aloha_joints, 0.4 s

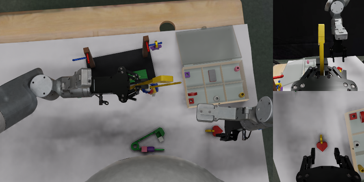R joints 63 81 -105 -124 27 35 33, 219 -237 95, 0 31 -95, 98 -18 -6, 44. L joints -57 40 108 -78 -71 -48 -46, 332 -25 226, -6 -99 12, -100 6 -5, 8. Camera 133 11 1190, 19 -2 -98, -8 -100 0
[-0.990, 0.693, 1.884, -1.362, -1.239, -0.830, -0.798, 0.11, 1.104, 1.417, -1.835, -2.171, 0.473, 0.619, 0.572, 0.63]

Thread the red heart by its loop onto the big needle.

[-0.990, 0.693, 1.884, -1.362, -1.239, -0.830, -0.798, 0.00, 1.089, 1.427, -1.866, -2.185, 0.372, 0.593, 0.568, 0.63]
